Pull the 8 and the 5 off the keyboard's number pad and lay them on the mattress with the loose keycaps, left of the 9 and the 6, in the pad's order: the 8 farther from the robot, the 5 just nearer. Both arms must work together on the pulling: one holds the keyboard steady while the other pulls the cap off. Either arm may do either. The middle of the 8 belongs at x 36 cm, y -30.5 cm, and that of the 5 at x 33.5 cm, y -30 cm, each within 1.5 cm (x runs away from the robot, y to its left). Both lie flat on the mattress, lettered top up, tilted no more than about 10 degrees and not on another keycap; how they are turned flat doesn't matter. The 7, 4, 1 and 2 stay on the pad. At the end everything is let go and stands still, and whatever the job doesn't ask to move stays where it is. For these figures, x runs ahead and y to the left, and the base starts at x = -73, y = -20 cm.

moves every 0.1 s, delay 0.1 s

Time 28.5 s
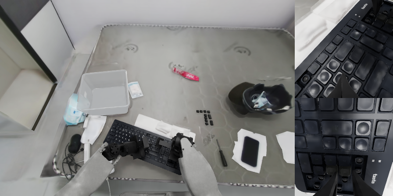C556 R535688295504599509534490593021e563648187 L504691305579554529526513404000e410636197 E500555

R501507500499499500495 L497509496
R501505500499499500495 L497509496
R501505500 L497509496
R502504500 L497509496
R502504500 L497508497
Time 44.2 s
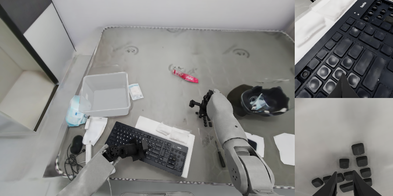C556 R592724367500600501535499594022e578635264 L503698304580554527525512404000e411637197 E500555

L499507500
L499507500
L499507500
L499507500
L499507500
L499507500
L499507500
L499507500
L499507500
L499507500
L499507500
L499507500
L499507500
R500493499 L499507500
R500487500 L499507500
R500467500 L499507500
R502451499 L499507500
R504444500 L499507500
R505444500502500499500 L499507500
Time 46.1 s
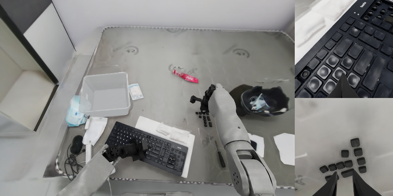C556 R591706368499600500535500594022e580637260 L503698304580554527525512404000e411637197 E500555

R499446494505500497500 L499507500
R493448487507500496500e518510470 L499507500
R485467475506500497500e516513463 L499507500
R485482469505500497500 L499507500
R486491467504500497500 L499507500
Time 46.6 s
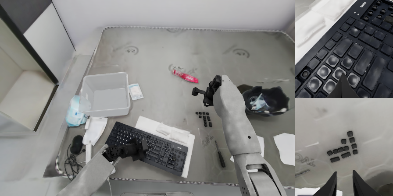C556 R586684362503599512535488593022e585641249 L503698304580554527525512404000e411637197 E500555

R481496467504500498500 L499507500
R477499467504500498500 L499507500
R477501467504500498500e504508462 L499507500
R475503466504500498500e506506463 L499507500
R479502466503500498500 L499507500
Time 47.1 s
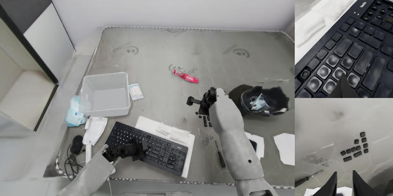C556 R574683347507598519533480592022e585647232 L503698304580554527525512404000e411637197 E500555

R484501468503500498500 L499507500
R480500468 L499507500
R476500467 L499507500
R476501467 L499507500
R477501468 L499507500
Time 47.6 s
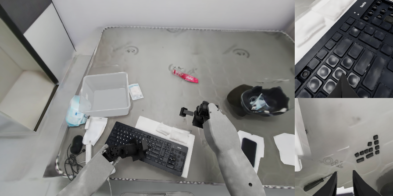C556 R565683333509597523533476591022e584649217 L503698304580554527525512404000e411637197 E500555

R477500467e479502470 L499507500
R476500467e473502469 L500507500
R472501466 L499507500
R473501466 L499507500
R477500467e471497467 L499507500
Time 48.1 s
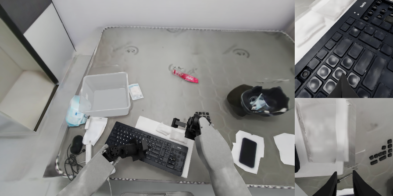C556 R553684318509597523533476591022e575650203 L503698304580554527525512404000e411637197 E500555

R478500467498501501500e464496467 L499507500
R472500465496501503500 L499507500
R472500465496500503500 L499507500
R478499468496500501500e475492473 L499507500
R489499479497501501500e488495484 L499507500e502500501
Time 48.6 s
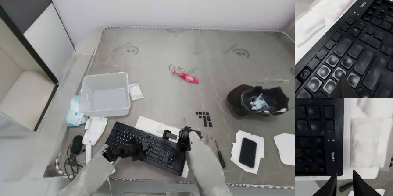C556 R543684303509598519533479592022e566648191 L503698304580554527525512404000e411637197 E500555

R484499478496501503500 L499507500
R493498486e511498495 L499507500e502500501
R492498483498500500500 L499507500
R494500485 L499507500
R497499491e509498497 L499507500e502500501
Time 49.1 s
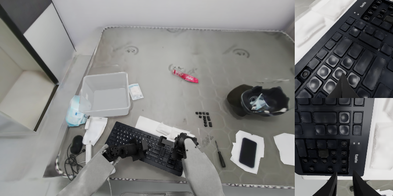C556 R537684295506599514533484593022e565647186 L503698304580554527525512404000e411637197 E500555

R496506490498501501500 L499507500
R495511488497501501500 L499507500
R496508491e508498498 L499507500e502500501
R494509489497500501500 L499507500
R497508491 L499507500
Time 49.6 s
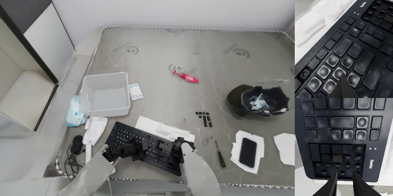C556 R534688291504599511534488593022e567647184 L503698304580554527525512404000e411637197 E500555

R498509491498500500500 L499507500
R498506492 L499507500
R499506495 L499507500
R500506499 L499507500
R501507499 L499507500
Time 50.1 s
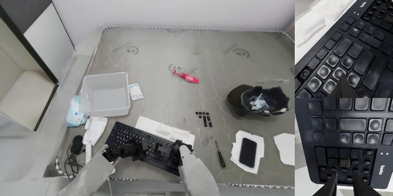C556 R533691289504599510534489593022e568647183 L503698304580554527525512404000e411637197 E500555

R501506499 L499507500
R501505500 L499507500
R501505500 L499507500
R501503499 L499507500
L499507500
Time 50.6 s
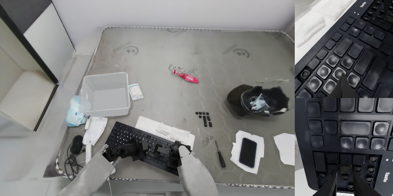C556 R533694289504599510534490594022e568647183 L503698304580554527525512404000e411637197 E500555

L499507500
L499507500
L499507500
L499507500
L500507500
L499507500
L499507500
L499507500
L499507500
L499507500
L499507500
R501501501 L500507500
R502504502 L499507500
R501504502 L499507500
R501504501 L500507500
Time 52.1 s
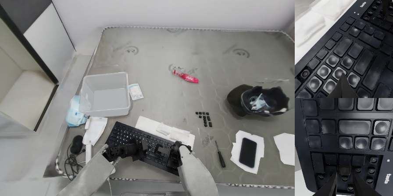C556 R534696290504599509534490593022e568647183 L503698304580554527525512404000e411637197 E500555

R501505502 L499507500
R501503501499500500495 L499507500
R501502501499500500495 L499507500
R501502501 L499507500
R502501501 L500507500
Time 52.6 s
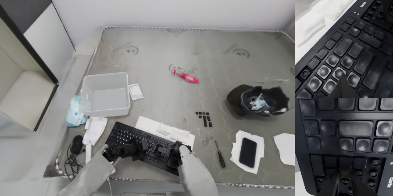C556 R534696290503600509535491593017e567647183 L503698304580554527525512404000e411637197 E500555

R502501500 L500507500
R501502500 L499507500
R502502500 L499507500
R502503499 L499507500
R502503499 L499507500
R502502500 L499507500
R502502500 L500507500
R502502500 L499507500
L499507500
R501501500 L500507500
L499507500
R502501500 L499507500
R501502499 L500507500
R501501499 L499507500
R502501499 L500507500
L500507500
L500507500
L500507500
R501501499500500499484 L500507500
R501501499500500499484 L499507500
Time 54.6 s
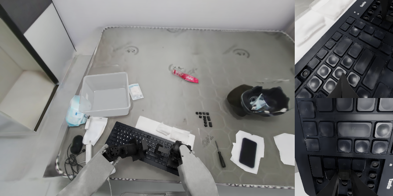C556 R534697290503600509535491593015e567647183 L503698304580554527524512404000e411637197 E500555

R501501500500500499486 L499507500
R501501500500500499486 L500507500
R501501499500500499486 L500507500
R501498499 L500507500
R501495499 L500507500
R500492498 L499507500
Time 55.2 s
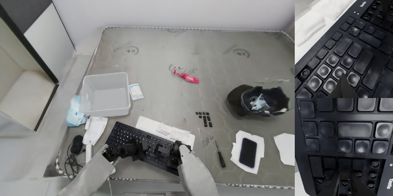C556 R534697290504600509535491593015e567647183 L503698304580554527525512404000e411637197 E500555

R500489498 L499507500
R499483496 L500507500
R499477495 L499507500
R499483498 L499507500
R498492498 L499507500
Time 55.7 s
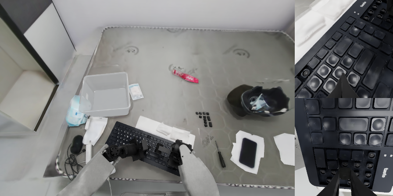C556 R534691289505600509535490593015e567647183 L503698304580554527524512404000e411637197 E500555

R498496498 L499507500
R499496498 L499507500
R499496498 L499507500
R499497498 L499507500
R499497499 L499507500
R500497500 L499507500
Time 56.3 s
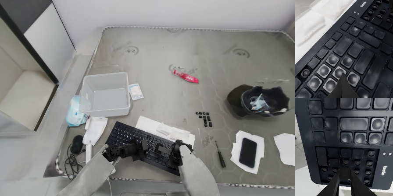C556 R534691289505600508535491593015e568647183 L503698304580554527525512404000e411637197 E500555

R500498500 L499507500
L499507500
L499507500
L499507500
L499507500
L499507500
R508493512502499500490 L501503502
R516488524504499499490 L502500504
R522485532506500498490e481501512 L504497506
R517487526505500498490e472499506 L504497506
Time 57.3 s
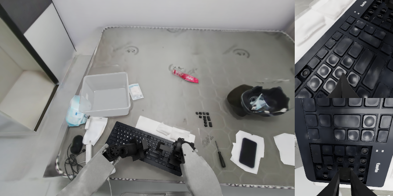C556 R540688295506599512534487593015e568647186 L503698304579556526524511404000e411637197 E500555

R510490523504501500490 L502491506
R508492523503500501490 L500484505
R522492531505500498490 L499479505
R520492526505500498490e500502515 L501480505
R516495523e499501516 L497474508503501497500
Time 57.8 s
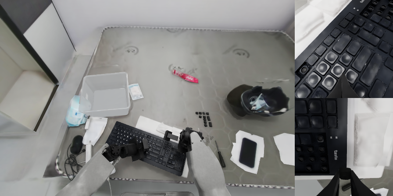C556 R548684307509598520535478591015e564649192 L502697303576559526525510404000e409636197 E500555

R516498524501500500490 L492468509503500497500
R521497531502500499490 L488464510503500497500
R517495525 L493473508502500498500
R518496524 L495478507
R519498526 L493477508502500497500
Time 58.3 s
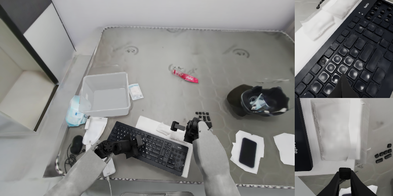C556 R555684317509597521534477591015e566650201 L495690305576559526525510404000e404633197 E500555

R524499530 L492475509503500497500
R520495525e513500522 L494479509503500498500
R517496524e513499522 L501483506503501497500
R519498526 L506485505502501497500
R524500530 L508486505502500497500
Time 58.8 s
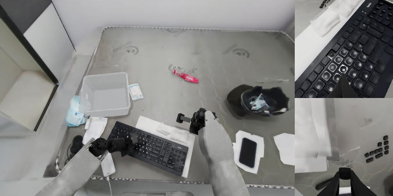C556 R564685328508598520534478592015e570650212 L490686306576559526525510404000e401631197 E500555

R520495525 L508486505503500497500
R518495524 L508486505503500497500
R519498526 L508486505503500497500
R523500530499499501490 L506489504502500497500
R520495525 L503493503
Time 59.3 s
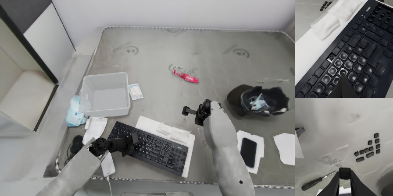C556 R573685340508598519534479592015e574649223 L492684306577558527525511404000e402631197 E500555

R519494525499500501490 L501496502
R519498526497500502490 L501497501
R523501530495500502490 L500497501
R520495524 L500498501
R517503522497500502490e513491525
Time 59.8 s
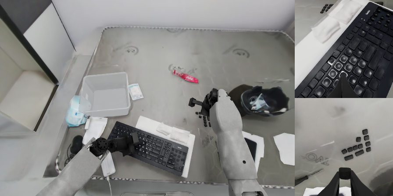C556 R584685353507599516535483592015e578646237 L492684306578557527525511404000e402631197 E500555

R516515521496499503490e513489527
R521523523494499502490
R515510517497500501490
R507513512498501502490
R503524508497500502490
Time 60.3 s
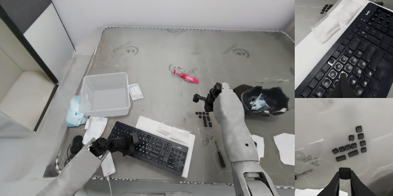C556 R590692361503600510535490593015e582643247 L492684306578557527525511404000e402631197 E500555

R503537504494500503490
R500524503496500503490e503494511
R498521503e503495508
R501525505500499501490
R501534501498500501490
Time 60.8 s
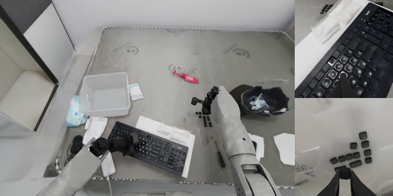C556 R590708361500600504535496594015e581641252 L492684306578557527525511404000e402631197 E500555

R499524499
R496520501
R496520504
R497520503
R497517501
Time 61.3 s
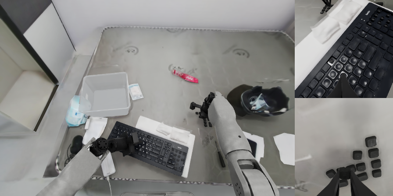C556 R591721360500600502535498594015e580640255 L492684306578557527525511404000e402631197 E500555

R497513501
R497509502
R496505503
R497504503
R497505504
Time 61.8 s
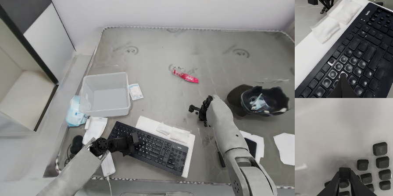C556 R591727360500600502535498594015e579639257 L492684307578557527525511404000e402631197 E500555

R498505503
R497504503
R497502503
R497502503
R497501502500500501514
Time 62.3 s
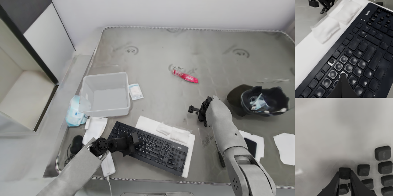C556 R591729360500600502535498594015e578638258 L492684307578557527525511404000e402631197 E500555

R497500502500500501507
R497500501500500501505
R497500501
R497499501
R497499501
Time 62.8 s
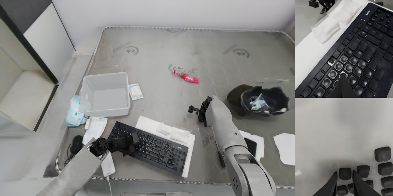C556 R591730360500600501535499594022e578638259 L492684307578557527525511404000e402631197 E500555

R497498502
R498498502
R499498501
hold
hold
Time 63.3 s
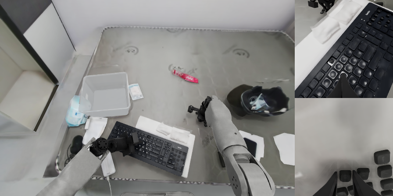C556 R590730361499600501535499594022e578638258 L492684307578557527525511404000e402631197 E500555

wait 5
R501493500
R500487500
R500470501
R502458501
R505449502
R504445503
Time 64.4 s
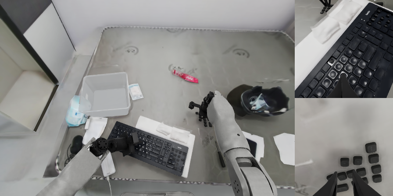C556 R589714362498600501535500594022e580639256 L492684306578557527525511404000e402631197 E500555

R503466502
R502488501e508499497
R501502497e506499498
R502502497
R502501498
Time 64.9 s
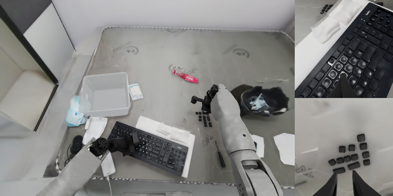C556 R589705363498600502534499594022e583640254 L492684306578557527525511404000e402631197 E500555

R502500499
hold
hold
hold
hold
hold
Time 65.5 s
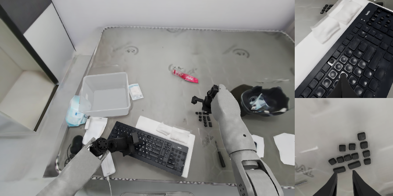C556 R590706362499600502535499594022e583640254 L492684306578557527525511404000e402631197 E500555

hold
hold
hold
hold
hold
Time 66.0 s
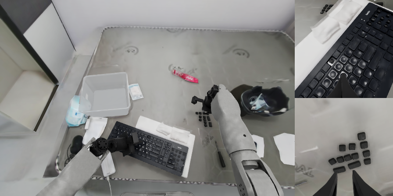C556 R590706362499600502535499594022e583640254 L492684306578557527525511404000e402631197 E500555

hold
hold
hold
hold
hold
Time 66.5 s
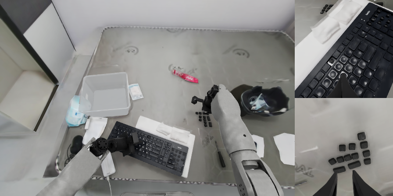C556 R590706362499600502535499594022e583640254 L492684306578557527525511404000e402631197 E500555

done
